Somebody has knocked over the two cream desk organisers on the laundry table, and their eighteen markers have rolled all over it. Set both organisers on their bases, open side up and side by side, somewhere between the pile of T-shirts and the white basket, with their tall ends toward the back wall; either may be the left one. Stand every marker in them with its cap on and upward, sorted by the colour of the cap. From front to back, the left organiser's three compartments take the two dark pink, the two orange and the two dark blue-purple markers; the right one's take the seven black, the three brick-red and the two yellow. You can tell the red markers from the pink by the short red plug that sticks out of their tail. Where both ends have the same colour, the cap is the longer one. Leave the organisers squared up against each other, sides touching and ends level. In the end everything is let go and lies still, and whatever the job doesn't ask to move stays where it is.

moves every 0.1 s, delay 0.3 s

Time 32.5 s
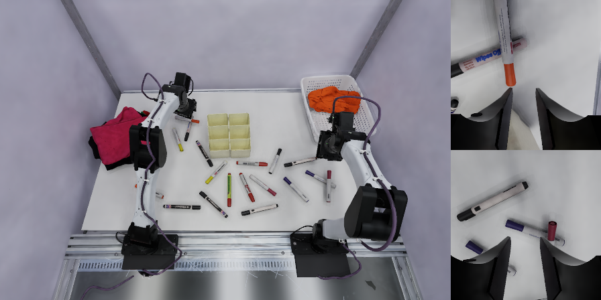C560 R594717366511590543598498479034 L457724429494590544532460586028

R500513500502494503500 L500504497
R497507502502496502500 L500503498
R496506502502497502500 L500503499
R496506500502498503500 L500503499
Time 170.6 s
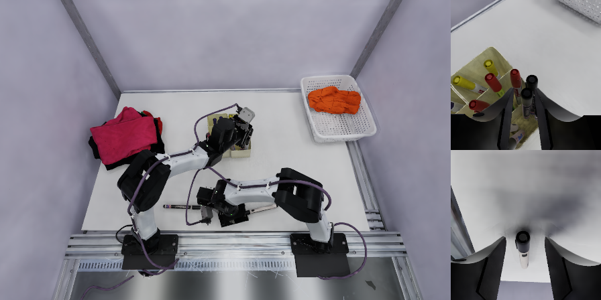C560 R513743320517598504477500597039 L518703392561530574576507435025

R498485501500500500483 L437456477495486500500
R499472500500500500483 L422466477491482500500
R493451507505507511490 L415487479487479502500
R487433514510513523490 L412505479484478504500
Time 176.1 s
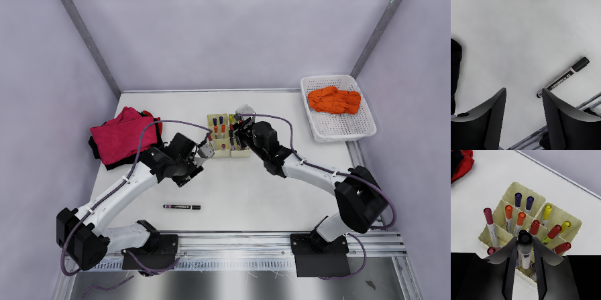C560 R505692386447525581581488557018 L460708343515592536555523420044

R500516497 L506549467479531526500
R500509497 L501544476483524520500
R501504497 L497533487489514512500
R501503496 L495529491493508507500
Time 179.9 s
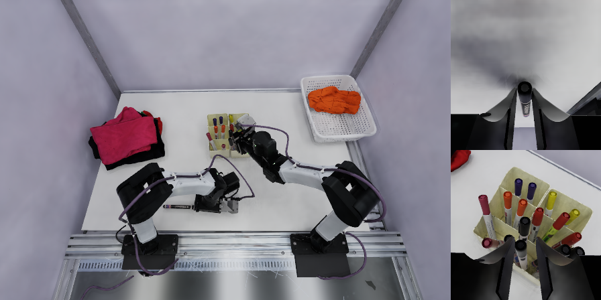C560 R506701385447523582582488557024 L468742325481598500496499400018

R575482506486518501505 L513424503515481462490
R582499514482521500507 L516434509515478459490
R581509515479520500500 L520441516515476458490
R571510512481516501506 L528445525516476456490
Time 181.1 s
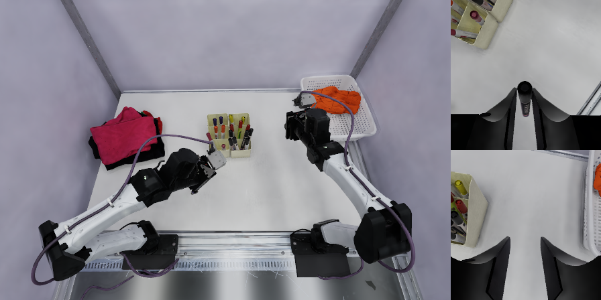C560 R557689388482543589598496521035 L484691340559562552556516419018

R496491504501499503500 L549429586516489472490
R497491504501499503500 L545426583515493478490
R498495503 L542431577514496482490
L532451558511498486490
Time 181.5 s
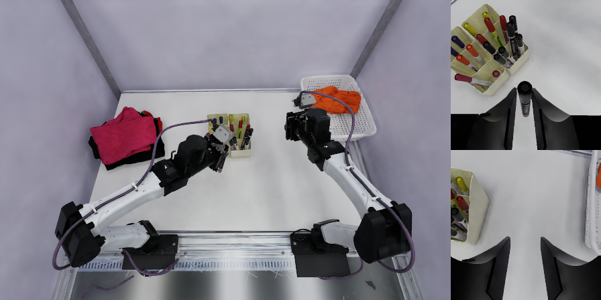C560 R557689388481544588597497523035 L499684360563539567571505430018

R500504501 L525468544508499489490
R500504501 L514477526507500491490
R501504501 L508475517507500491490
R501504501 L504470513508499491490
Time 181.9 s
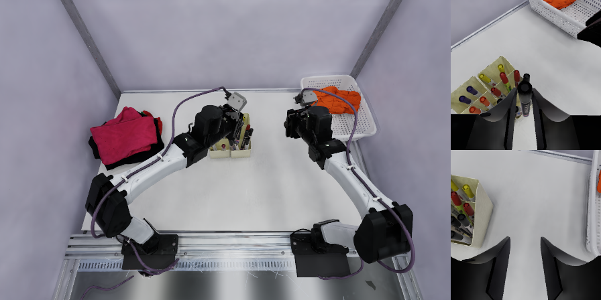C560 R556686389479542588597499523035 L511673381562529573575502434018

R501504500 L503468512508499490490
R500502500 L503468512508499491490
L503469512508499491490
L503471511508499491490
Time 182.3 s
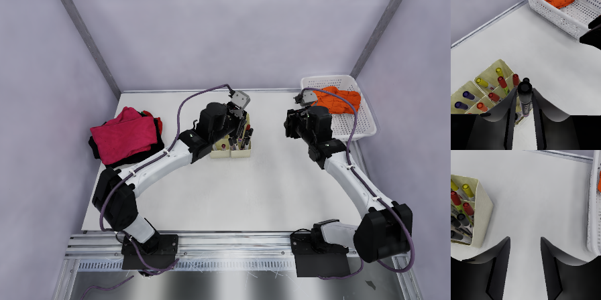C560 R556687389479542588597500523035 L513675384563530572575502434018

L503479508506499493490
L503489505504500496490
L503495503502500498490
L502499502
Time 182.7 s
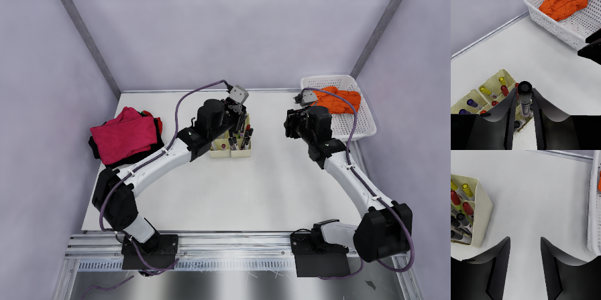C560 R556687389479542588597500523035 L513669386564523574576501434018

L500500501
hold
hold
hold
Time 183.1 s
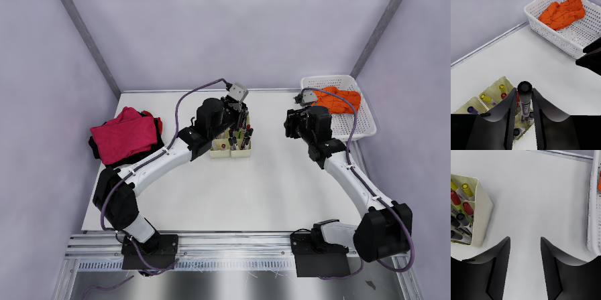C560 R556687389479542588597500523035 L514667387564519574576500434018

L499512499500500500508
L499523499
L499537499
L499551499
L499553499
L500549500
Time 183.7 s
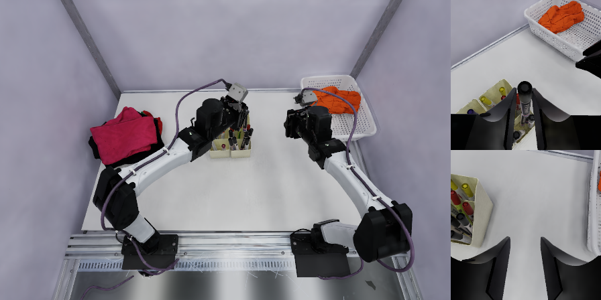C560 R556687389479542588597500523035 L514668387564517575576500435018

L500541499
L499534499
L499530498
L498530498
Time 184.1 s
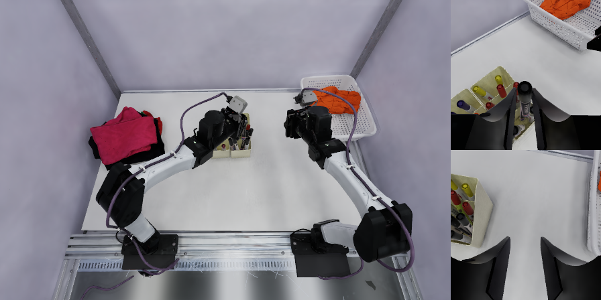C560 R556687389479542588597500523035 L514682387564520574576500435018

L498532497
L498534496
L497539495498500502500
L497546494496500504500
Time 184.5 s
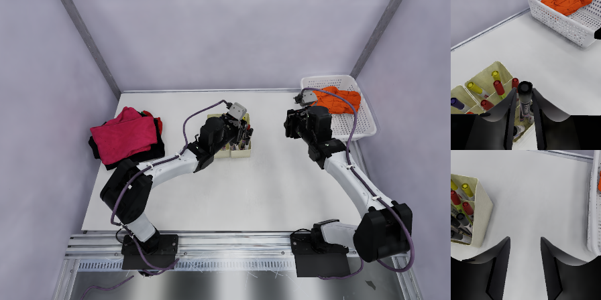C560 R556687389479542588597500523035 L515688388564517575576500435018

L496551493494500506500
L495557492492500507500
L494557491491500509500
L494557490489500510500
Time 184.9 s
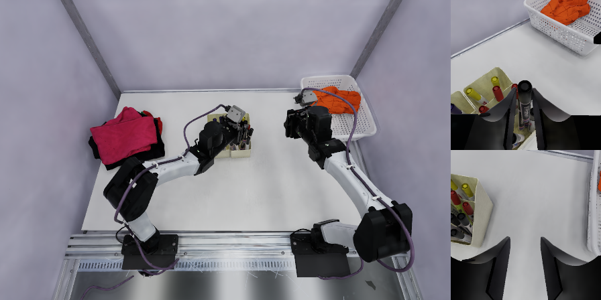C560 R556687389479542588597500523035 L516688389565509575576500435018

L493557490488500511500
L493557490487500512500
L493557489487500512500
L493557489487500512500
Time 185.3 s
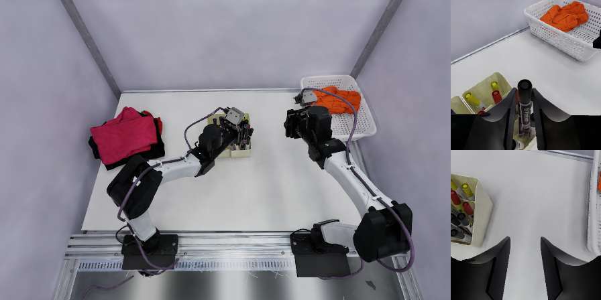C560 R556687389479542588597500523035 L516688389565504576576500435018

L493556490487500512500
L494553491487500513500
L494553492486500513500
L494553492486500513500
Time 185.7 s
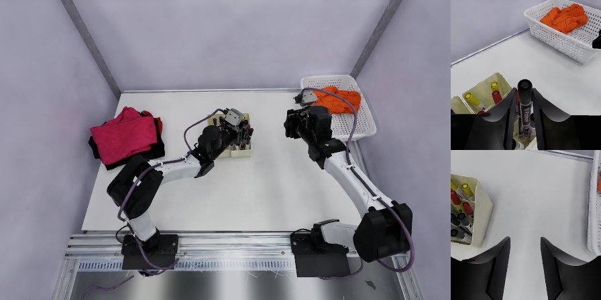C560 R556687389479542588597500523035 L516688389565501576576499435018

L494553492486500513500
L495553492486500513500
L495553492485500514500
L495553493485500514500
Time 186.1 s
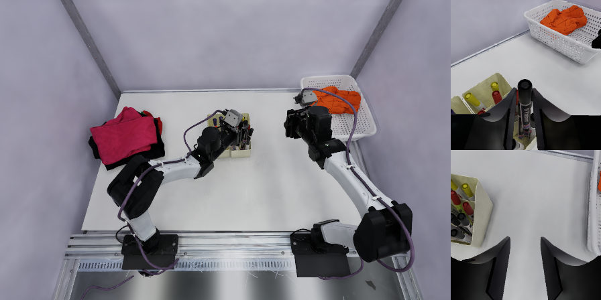C560 R556687389479542588597500523035 L516688389565500576576499435018

L494553493485500514500
L494553493485500514500
L495553492485500514500
L495553492485500514500
L500500500500500500500
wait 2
L500504499
L500504499
L500504499
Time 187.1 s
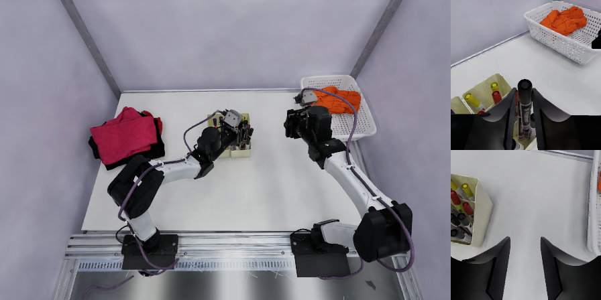C560 R556687389479542588597500523035 L516688389565500576576499435018

L498500499498500502490
L496495500
L493496503497500503490
L489495506496500504490
L487498506496500504490
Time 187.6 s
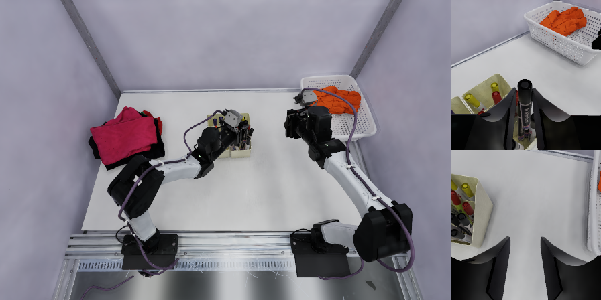C560 R556687389479542588597500523035 L516688389565500576576499435018

L486497505
L491484504505501497508
L494483504507501495500
L496487503508501495500
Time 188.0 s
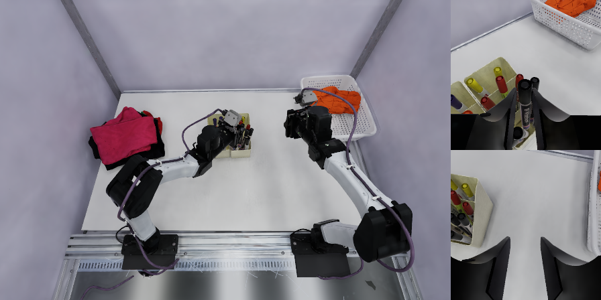C560 R556687389479542588597500523035 L512695389564512576576499435018

L499485504509501494500
L501484504510501493500
L503480505511501492500
L504480505511501492500
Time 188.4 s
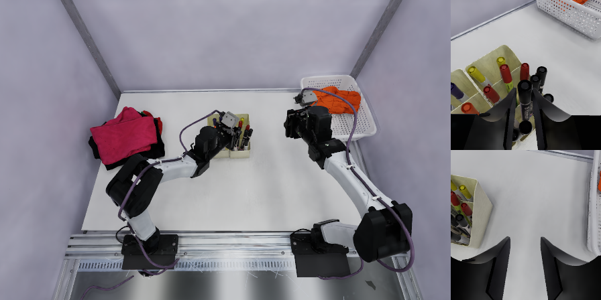C560 R556687389479542588597500523035 L509701389564516575576499435018

L503484505510501493500
L503485505510501493500
L502491504509501494500
L502491503507501496500
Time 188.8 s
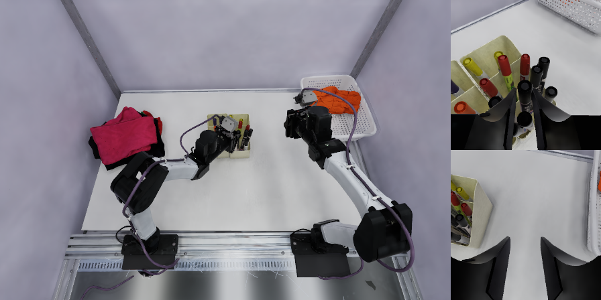C560 R556687389479542588597500523035 L509705389564515575576499435018

L501491502505501497500
L500492501503501498500
L500492501503501499500
L500493501503501499500
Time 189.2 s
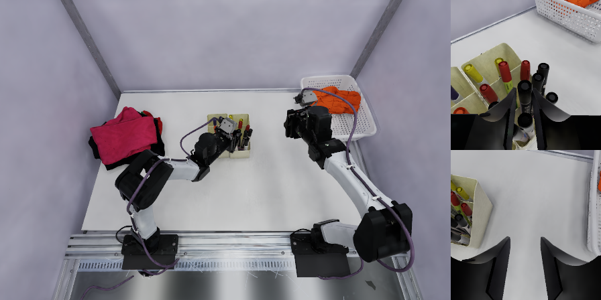C560 R556687389479542588597500523035 L510705390565508576576499435018

L500493501503501499500
L500493501503500499500
L501493501
L500493502
L500493502
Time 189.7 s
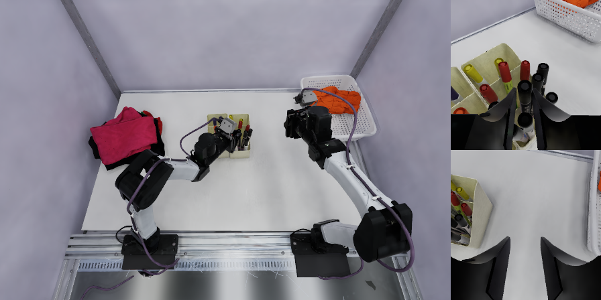C560 R556687389479542588597500523035 L510705390565508575576499435018

L501493502
L501493501
L501494501
L501494501
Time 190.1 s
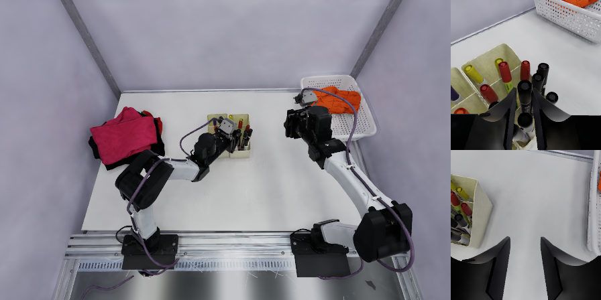C560 R556687389479542588597500523035 L510705390565507575576500435018

L501493501501500498514
L500494501501500498507
L500494501
L500494501
L500485501
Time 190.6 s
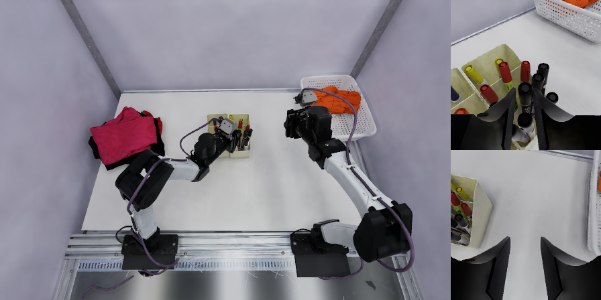C560 R556687389479542588597500523035 L510705390565507575576500435025

L500476501
L494466493
L487455486501499499500
L473448468497493500500
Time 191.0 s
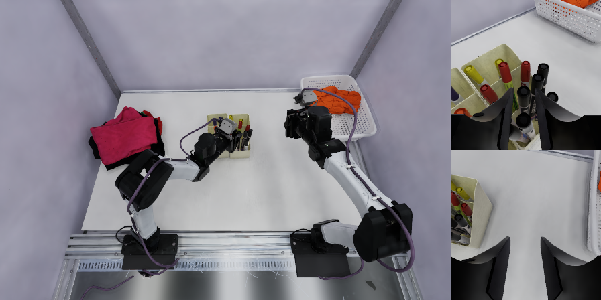C560 R556687389479543588597500523035 L510705390565507575576500435026

L460453452491486502500
L460495446480476506518
L467536448471468510518
L479583466465464513530
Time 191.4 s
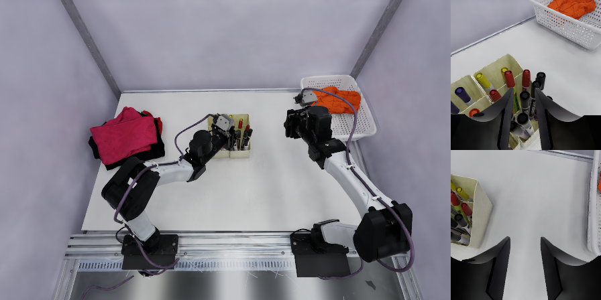C560 R556687389479543588597500523035 L505692386563505577577500437026

L481613480463462517518
L482613495469462515528
L488598501476464512517
L495572510484468506518
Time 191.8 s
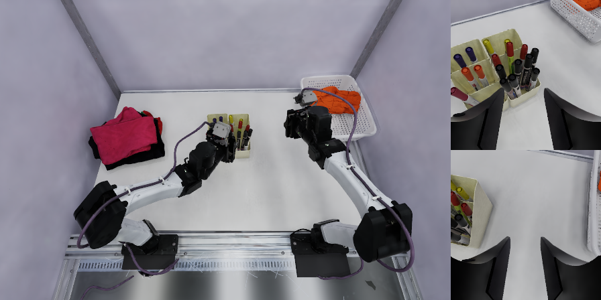C560 R556687389479543588597500523035 L501695371545525586589493455054

L501557514488473503507
L500538516492478501505
L497526516494482501500
L495510510497488501500
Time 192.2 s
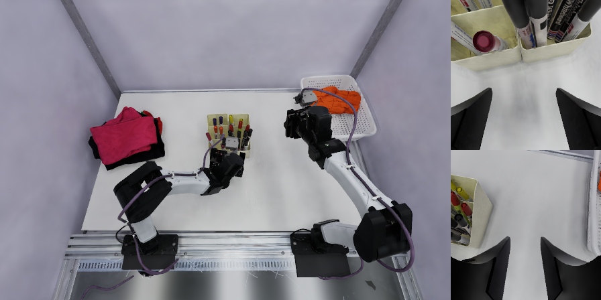C560 R556687389479543588597500523035 L499730370512554583599501485080

L493500507500491501500
L491495504501493501500
L493494504501495502500
L493494503501496502500
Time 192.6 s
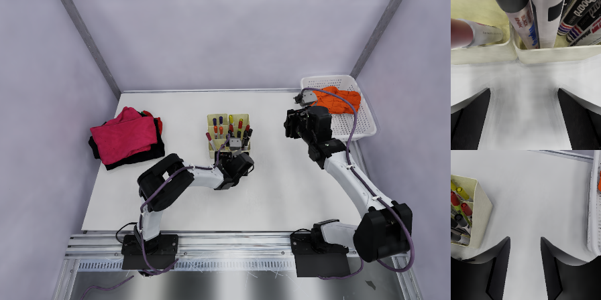C560 R556687389479543588597500523035 L501740373502560580600500497082

L493494504501496502500
L495494504501496502500
L497494503501497501500
L498496502
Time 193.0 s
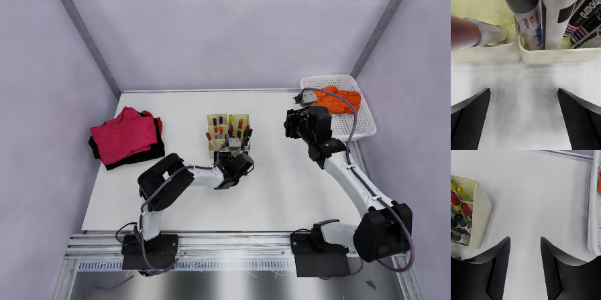C560 R556687389479543588597500523035 L501740373500560580600501500082

L498499500
hold
hold
hold
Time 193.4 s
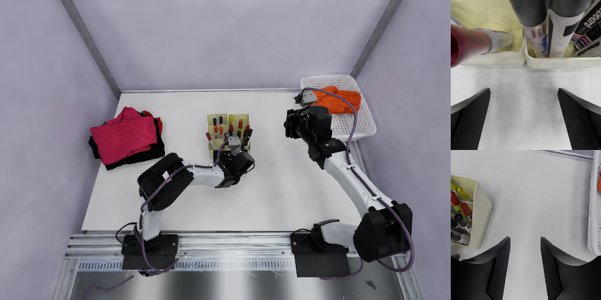C560 R556687389479543588597500523035 L500739374497559581600502503082

hold
L500499501503500500500
L500499502505500500500
L501499504507500500500
L501500503509501500500
L500502503509501501500
L500504502509502502500
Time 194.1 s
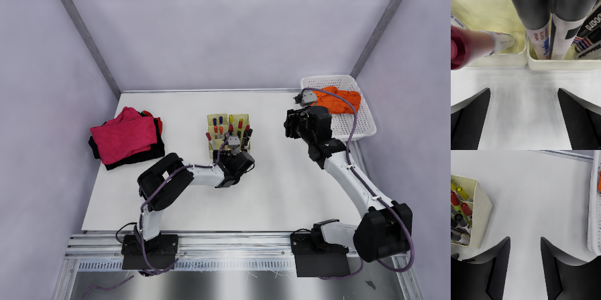C560 R556687389479543588597500523035 L499738375496558582600502504082

L501504503509501502500
L502505502509502502500
L502507501508502502500
L502507500508502502500
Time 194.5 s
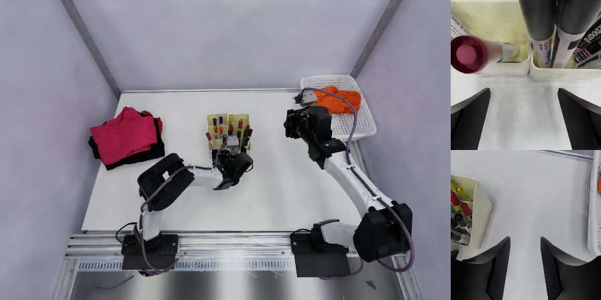C560 R556687389479543588597500523035 L499737377495551586600500505082

L503506499507502502500
L503506499507502502500
L503506500505503503500
L503507501503503503500
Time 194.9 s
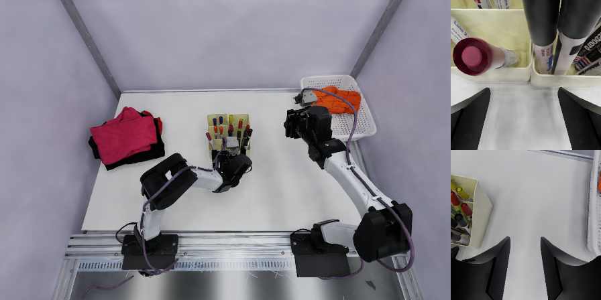C560 R556687389479543588597500523035 L498737379495544590600500506082

L502507502501503502500
L501507503
L502507504
L503507506
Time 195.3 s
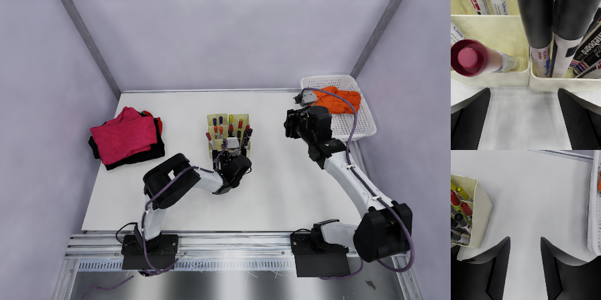C560 R556687389479543588597500523035 L499736380495540592600500506082

L503507505
L503506505
L505504504
L506504503
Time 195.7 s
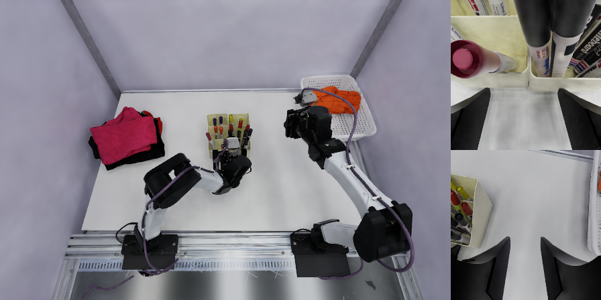C560 R556687389479543588597500523035 L499737380495539592600501505082

L505504503
L506504503
L505503503
L504501502
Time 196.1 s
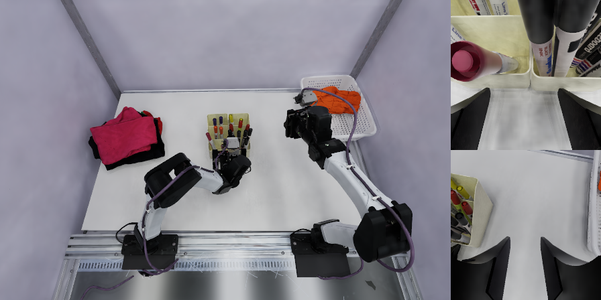C560 R556687389479543588597500523035 L498737381494540592600502505082

L504499502
L503498501
L503498501
L502498500
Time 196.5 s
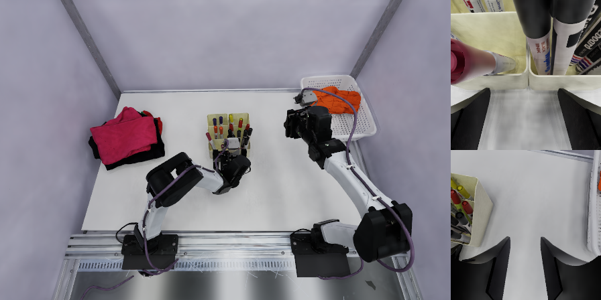C560 R556687389479543588597500523035 L499739381496540592600502503082

hold
hold
hold
L501498490
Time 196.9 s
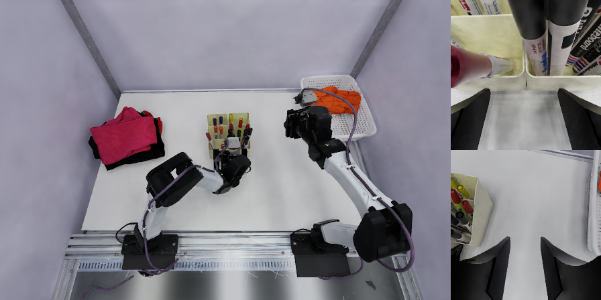C560 R556687389479543588597500523035 L499738382497540592600502503082

L501497481
L500489464501502500500
L497481448502503500500
L484459444505511500500
L473439452509517499500
L459427468511522498500
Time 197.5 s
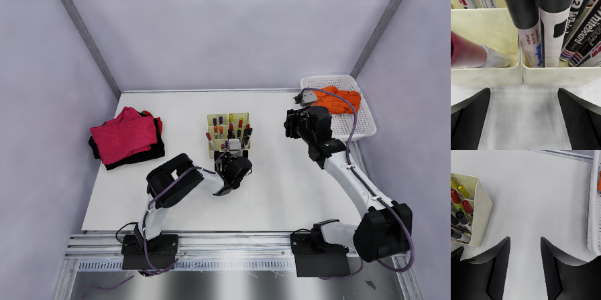C560 R556687389479543588597500523035 L501738378499539592600501501082

L458423480513526497500
L459427488512529499500
L459435489512532502500
L466448488509532506500
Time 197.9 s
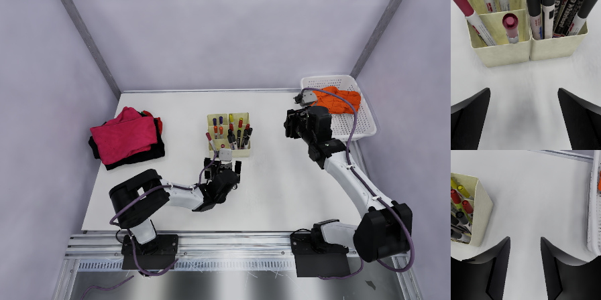C560 R556687389479543588597500523035 L493720363515532594599497485082

L471465484506531510500
L486490482500528513500
L497503483496524512500
L507510485494519510500
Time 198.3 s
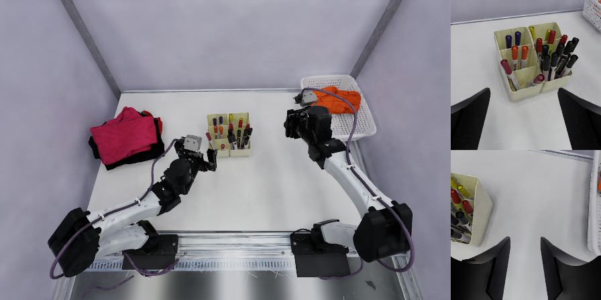C560 R556687389479543588597500523035 L477689365535510593594492466082

L510510487495514506500
L509510489496510504500
L506507491497507503500
L504505493498505502500
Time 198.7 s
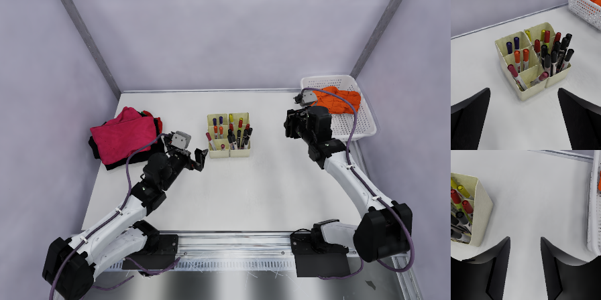C560 R556687389479543588597500523035 L472685364548512587587499451082

L503503494499504502500
L502501496
L501500497
hold
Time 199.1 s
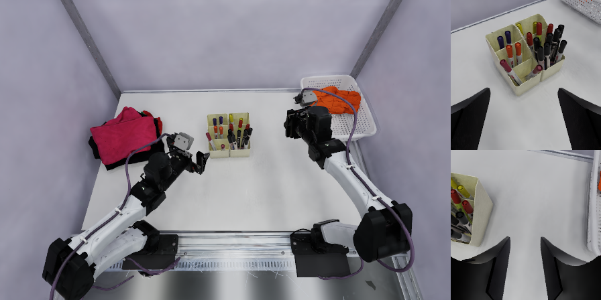C560 R556687389479543588597500523035 L474687362553516583584500447082

hold
hold
hold
hold
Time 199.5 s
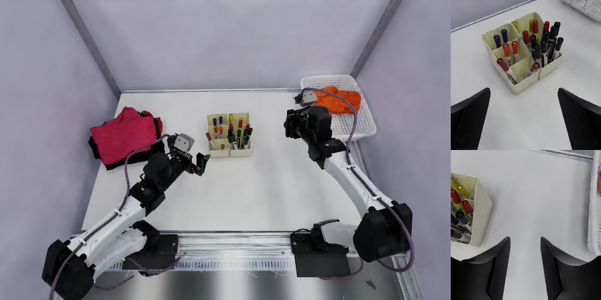C560 R556687389479543588597500523035 L474688361555516582583500444082

hold
hold
hold
hold
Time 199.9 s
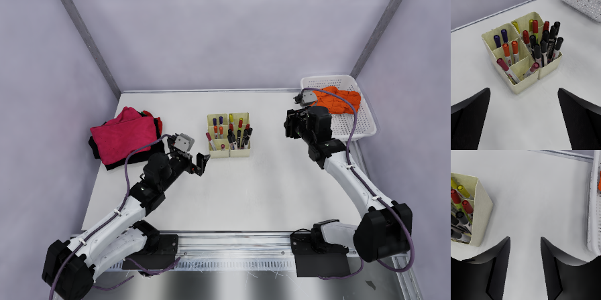C560 R556687389479543588597500523035 L474688361555517582583500444082

hold
hold
hold
hold
